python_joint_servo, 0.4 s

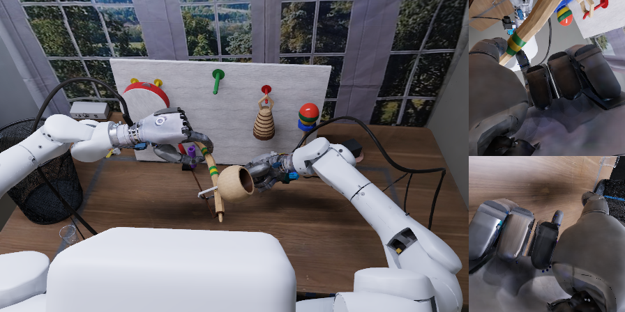R joints -21 -42 -39 -99 23 -42 38, 537 -34 154, -44 81 -39, -67 0 74, 36, tips -47 -145 227, -43 -190 227, -17 -149 123, 4 -150 118, 19 -160 112. L joints -6 63 70 -90 44 -55 42, 477 32 332, 16 -69 -71, 34 -63 69, 14, tips -65 148 221, -65 173 222, -34 144 125, -13 145 122, 3 153 114. Camera -144 -37 954, 71 0 -71, 0 -100 0
right.servo_j([-0.374, -0.736, -0.689, -1.720, 0.410, -0.729, 0.667])
right.gripper.move(0.036)
right.move_thumb(-0.047, -0.145, 0.227)
right.move_index(-0.043, -0.190, 0.227)
right.move_middle(-0.017, -0.149, 0.123)
right.move_ring(0.004, -0.150, 0.118)
right.move_little(0.019, -0.160, 0.112)
left.servo_j([-0.103, 1.108, 1.222, -1.565, 0.760, -0.961, 0.725])
left.gripper.move(0.014)
left.move_thumb(-0.065, 0.148, 0.221)
left.move_index(-0.065, 0.173, 0.222)
left.move_middle(-0.034, 0.144, 0.125)
left.move_ring(-0.013, 0.145, 0.122)
left.move_little(0.003, 0.153, 0.114)

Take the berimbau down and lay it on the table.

right.servo_j([-0.374, -0.736, -0.690, -1.719, 0.409, -0.729, 0.668])
right.gripper.move(0.039)
right.move_thumb(-0.047, -0.146, 0.227)
right.move_index(-0.042, -0.189, 0.227)
left.servo_j([0.032, 1.011, 1.335, -1.343, 0.463, -1.102, 0.820])
left.gripper.move(0.000)
left.move_index(-0.065, 0.172, 0.222)
left.move_little(0.003, 0.153, 0.113)
